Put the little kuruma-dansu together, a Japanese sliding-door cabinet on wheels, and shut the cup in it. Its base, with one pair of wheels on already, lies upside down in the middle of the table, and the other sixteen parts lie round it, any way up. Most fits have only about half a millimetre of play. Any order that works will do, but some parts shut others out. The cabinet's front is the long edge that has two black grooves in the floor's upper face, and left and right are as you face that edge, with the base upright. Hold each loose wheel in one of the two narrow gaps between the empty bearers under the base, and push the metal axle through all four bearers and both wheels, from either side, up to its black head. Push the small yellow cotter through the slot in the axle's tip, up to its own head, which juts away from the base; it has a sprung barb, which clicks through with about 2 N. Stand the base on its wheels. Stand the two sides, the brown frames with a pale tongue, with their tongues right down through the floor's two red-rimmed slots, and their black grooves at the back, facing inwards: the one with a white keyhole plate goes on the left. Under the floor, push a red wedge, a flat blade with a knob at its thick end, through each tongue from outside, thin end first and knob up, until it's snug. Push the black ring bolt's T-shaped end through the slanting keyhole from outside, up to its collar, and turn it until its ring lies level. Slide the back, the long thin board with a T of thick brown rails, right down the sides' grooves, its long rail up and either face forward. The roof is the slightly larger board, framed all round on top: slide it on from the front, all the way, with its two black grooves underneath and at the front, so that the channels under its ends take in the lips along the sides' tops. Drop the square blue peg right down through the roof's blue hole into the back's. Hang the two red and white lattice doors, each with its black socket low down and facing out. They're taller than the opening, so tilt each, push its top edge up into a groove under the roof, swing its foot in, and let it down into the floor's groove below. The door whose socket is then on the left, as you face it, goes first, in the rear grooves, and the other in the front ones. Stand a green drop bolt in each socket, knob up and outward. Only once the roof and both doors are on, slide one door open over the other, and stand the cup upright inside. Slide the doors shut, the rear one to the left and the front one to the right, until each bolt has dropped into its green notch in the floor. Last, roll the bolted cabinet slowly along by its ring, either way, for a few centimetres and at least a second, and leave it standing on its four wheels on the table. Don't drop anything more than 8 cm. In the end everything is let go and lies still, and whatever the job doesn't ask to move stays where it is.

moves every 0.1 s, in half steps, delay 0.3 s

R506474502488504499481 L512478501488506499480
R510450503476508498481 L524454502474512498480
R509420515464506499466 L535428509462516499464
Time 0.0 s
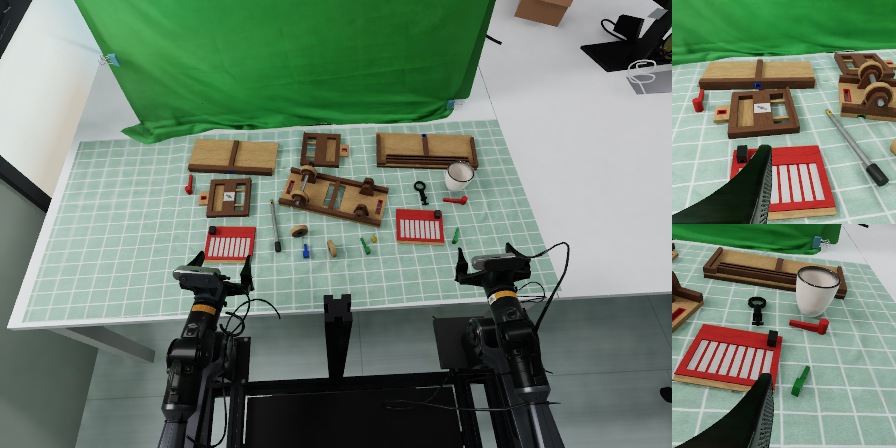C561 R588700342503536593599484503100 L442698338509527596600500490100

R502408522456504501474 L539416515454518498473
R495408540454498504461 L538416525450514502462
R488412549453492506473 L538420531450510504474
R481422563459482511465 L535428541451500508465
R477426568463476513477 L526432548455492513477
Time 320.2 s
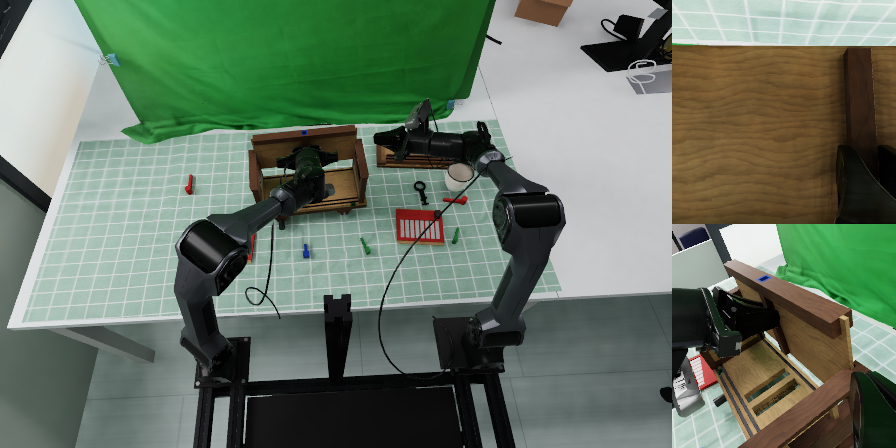C561 R528681408411529536543523587000 L485692409490551586401501488014

L496520502
L496516502
L496518500
L496522500
L496518500
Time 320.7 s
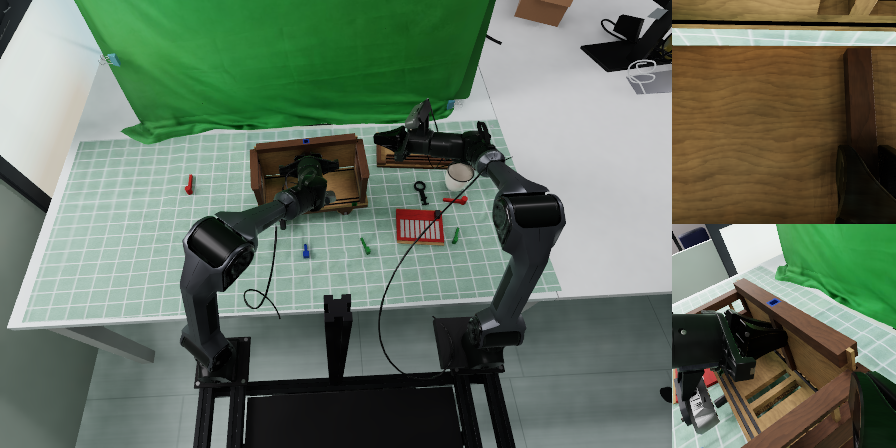C561 R528681408411529536543523587000 L486699410491551586401502489014

L494516500
L494514502
L494516500
L494516500
L494514500
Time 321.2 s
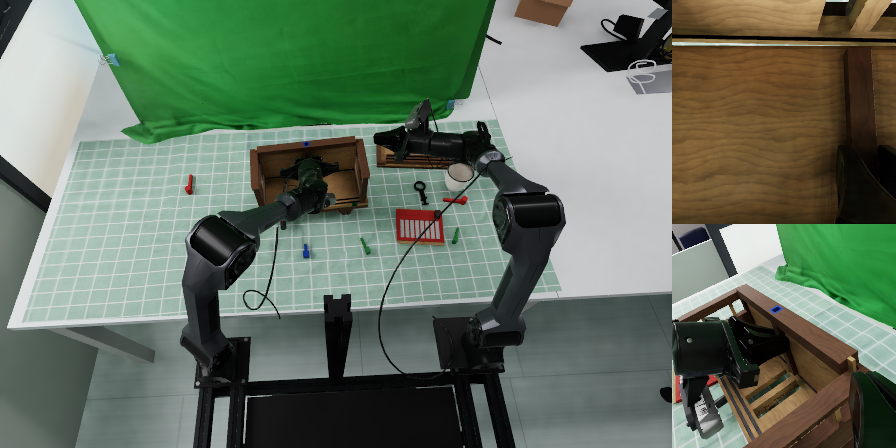C561 R528681408411529536543523587000 L486702410491551586401502488014

L494510500
L496508500
L494508500
L494508500
L496506500
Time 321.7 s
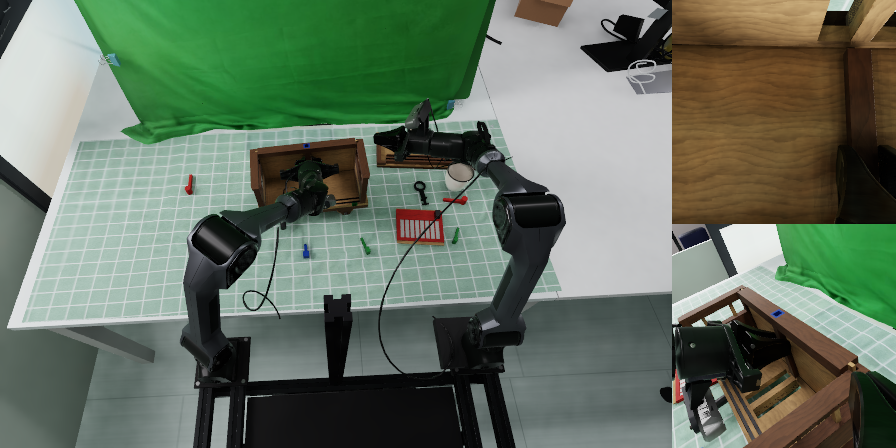C561 R528681408411529536543523587000 L486703410491551586401502489014

L496506500
L496506500
L496504500
L496504500
L496502500
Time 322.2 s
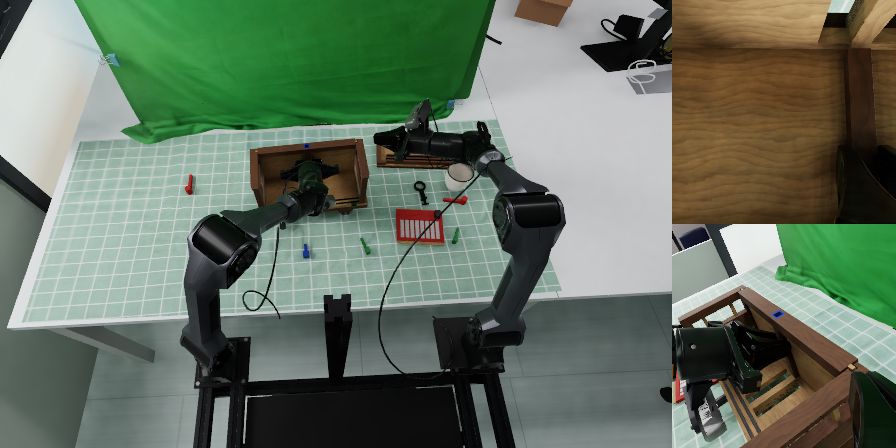C561 R528681408411529536543523587000 L486704410491550586401501489014

L496502500
L496502500
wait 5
L498502500500498500514
L498502500500498500512
L498502500500498500509
L502494500
L502490500
L504492500
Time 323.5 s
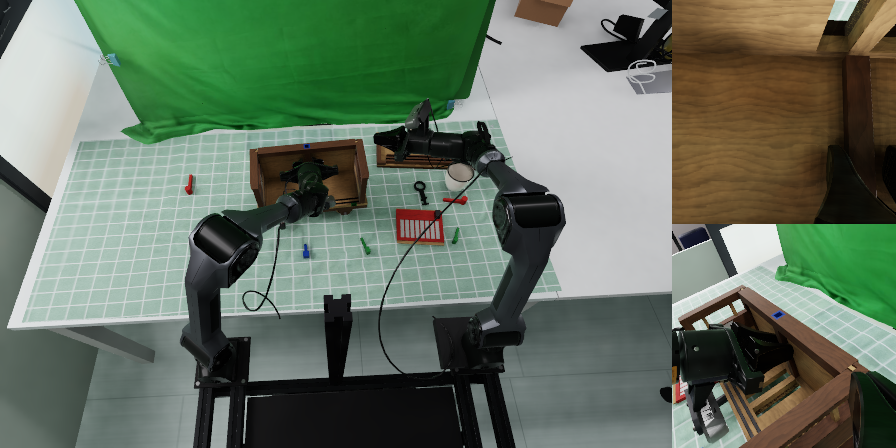C561 R528681408411529536543523587000 L485705410490551585401502487025

L504492500
L504492500
L502492500
L502494502
L502494502
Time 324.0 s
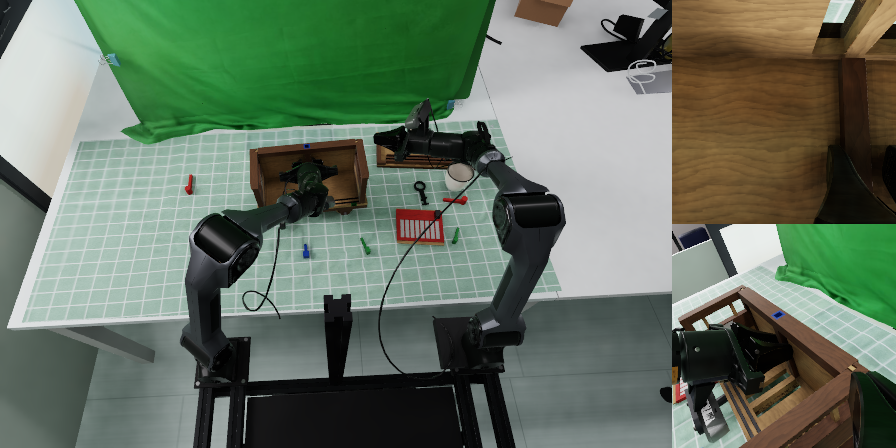C561 R528681408411529536543523587000 L485705410489551585401501487025

L502494502
L502494502
L502494502
L502494500
L502496500
L502496500
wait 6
R512502505489508485514 L502486474
R521506510478514470507 L506472448
R540518521469526459505 L488454445499490492500
R552526526467536455500 L468450451497482482500
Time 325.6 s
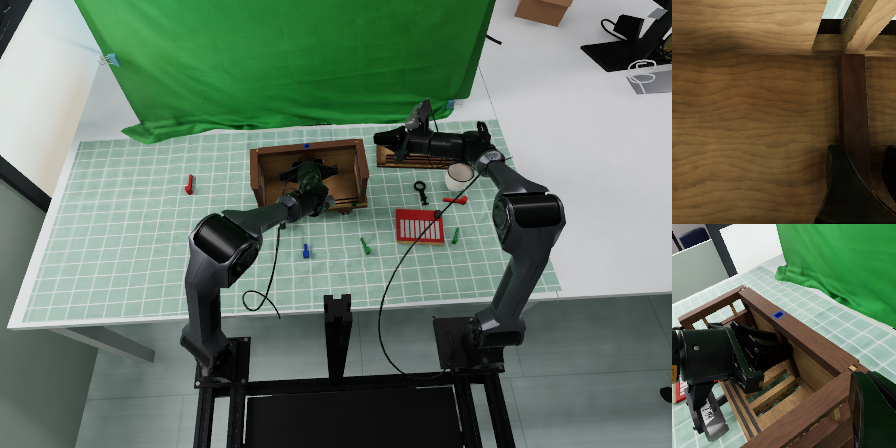C561 R528681408412530536543524587004 L485704409490550586401502487025

R568538533467546457509 L446448472498474474500
R575546536469552459508 L437450485498470470500
R585554541475556462512 L426448494501466466500
R591558543479560462508 L422442498503466462500
R595564543483560465512 L414430495506464454500
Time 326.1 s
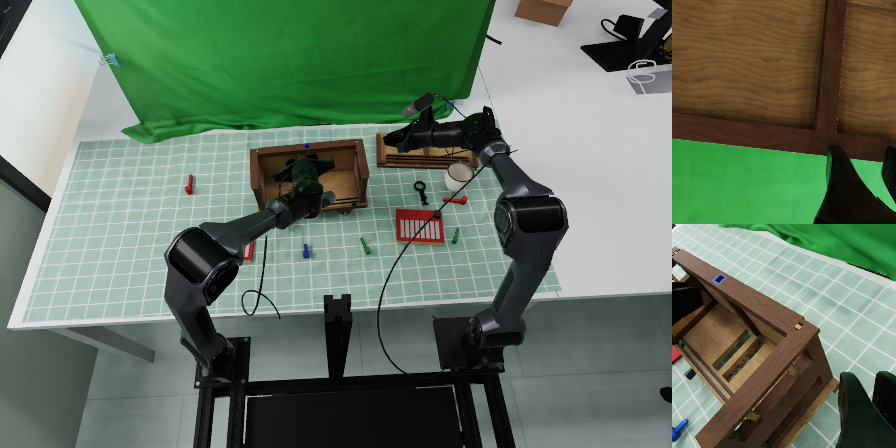C561 R539688412433562541568528568016 L480689402487549586404516476025

R597572544485562467509 L410422493506460448500
R595576543490560469507 L403434482504456444500
R591572543496558472500 L400450472500456442500
R584566549504554474500 L399480462497456442500
R576562552510550477500 L401500454493456439500
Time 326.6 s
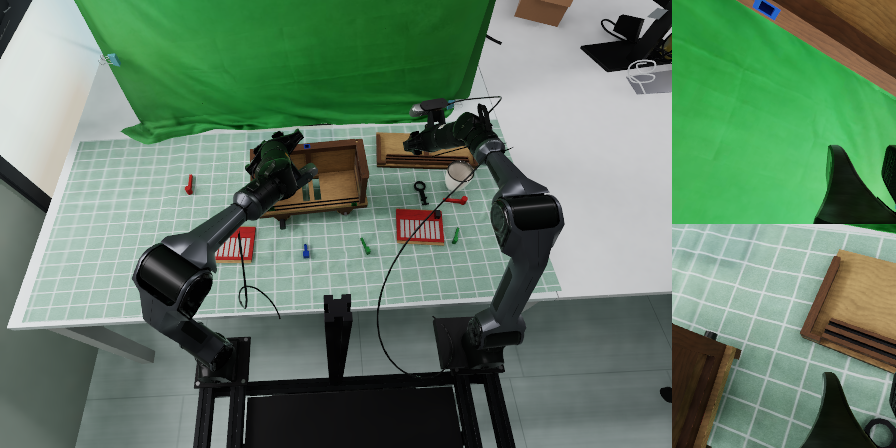C561 R558703419471583548594516530033 L462671402479549585423546455025

R556558552513538483500 L412518447491456439500
R538554553515526489500 L420532440489456439500
R517532539513512493500 L433544437487456439500
R502508526510504497500 L441548433487456439500
R495490518510500499500 L453550432487456437500
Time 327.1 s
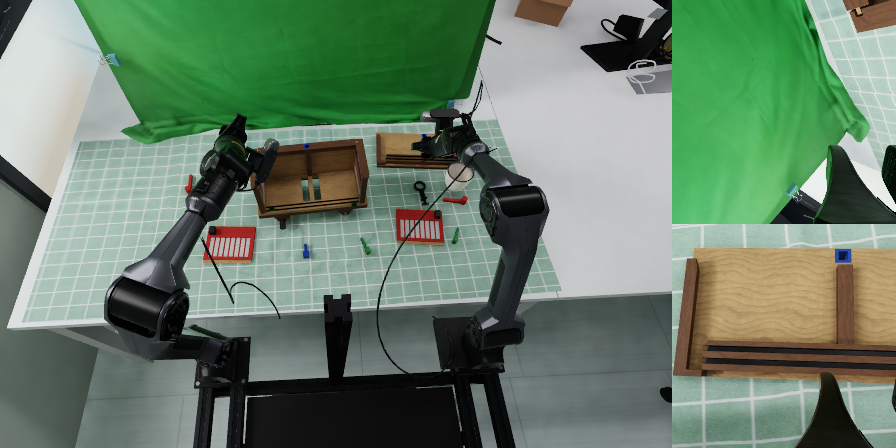C561 R573716427500585553600501498035 L442666393474559577461566436025

R491484515510498499500 L463550431489458435500
R491486513508498499500 L475550434491458435500
R491488511508496499500 L483548436493458435500
R493490510506496500500 L491544441495458435500
R496494506 L498542444497458434500
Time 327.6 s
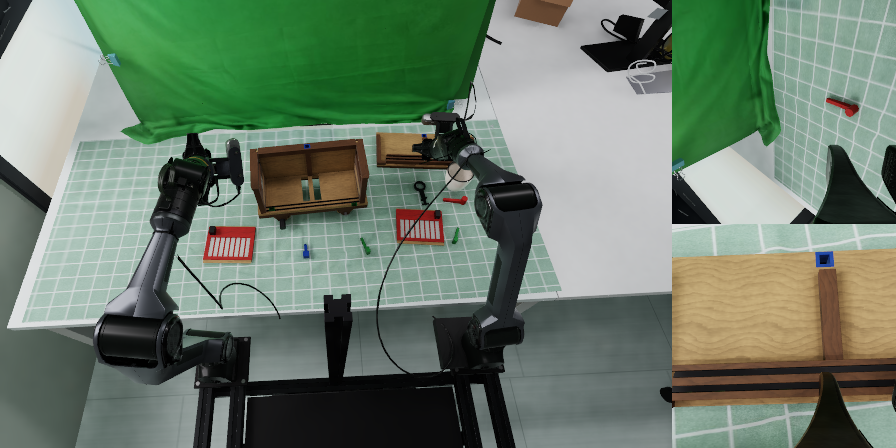C561 R575720429505584555600499494035 L429672379479573565511568427025

R498496502 L506536448499458434500
L510532453501458434500
L515526459505458432500
L517522465507458432500
L518516473509460435500
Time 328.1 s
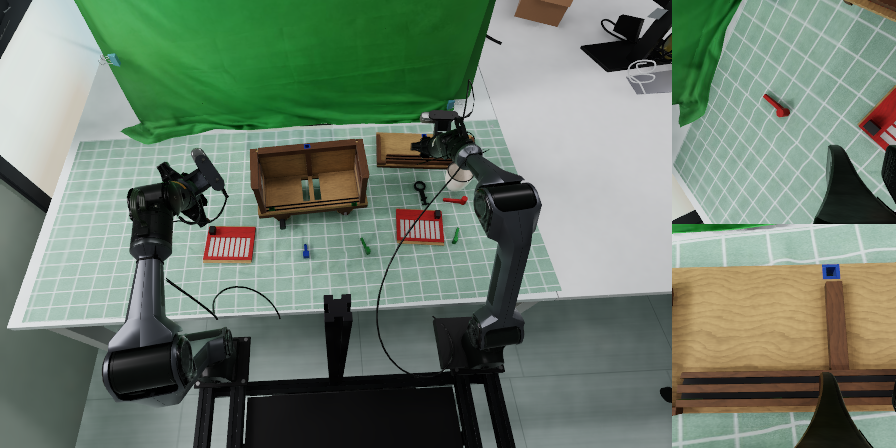C561 R574719431504582557600499495035 L426679365495580559562549439025

L518510479511460437500
L517506485512464443500
L515504489512468447500
L512502495512472455500
L510500497511476459500
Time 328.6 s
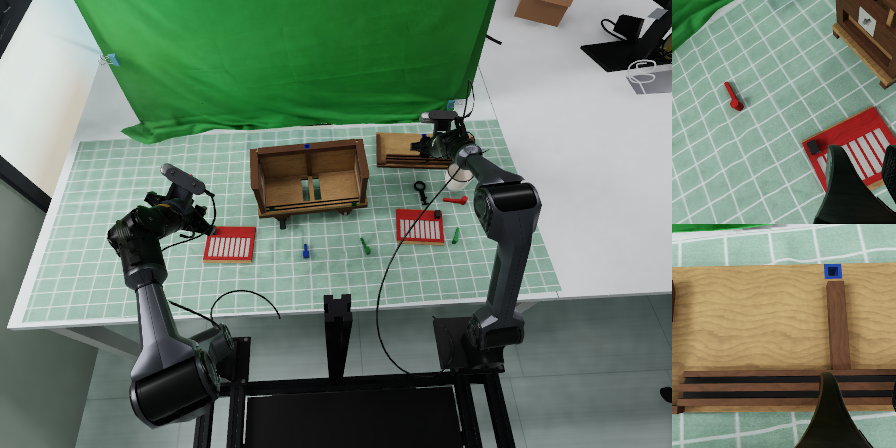C561 R574719431503582557600499496035 L429680359510574566591521463025

L506502500506484472500
L504504502503490482500
L504506502501494490500
L502508502499496492500
L502510504499496492500
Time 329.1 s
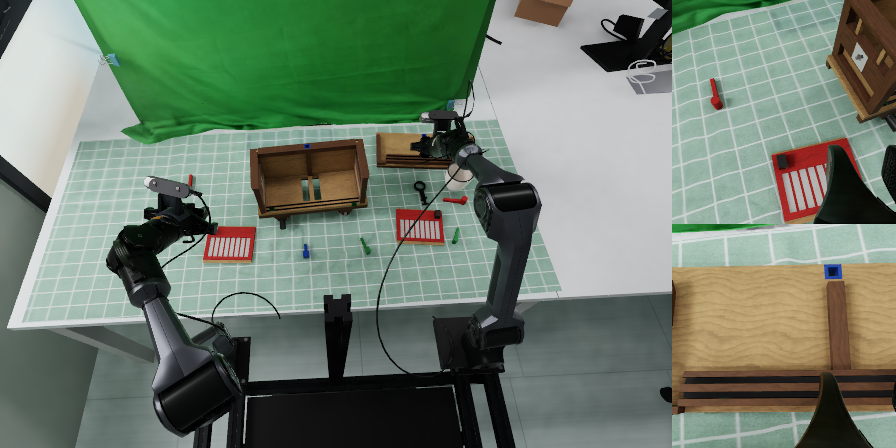C561 R574719431503582557600499496035 L430679357515567573597504477025

L502510504499496492500
L500508502498496494500
L498506504
L498502504
L498502504
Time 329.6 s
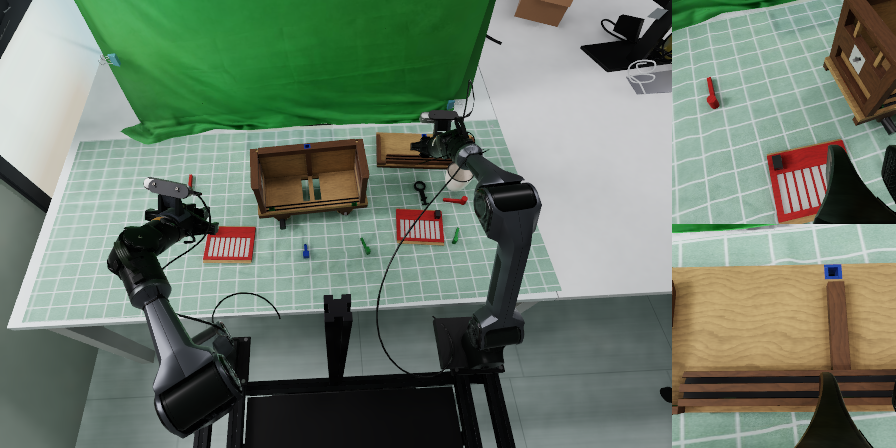C561 R574719431503582557600499496035 L431679357516567573597501478025

hold
hold
hold
hold
hold
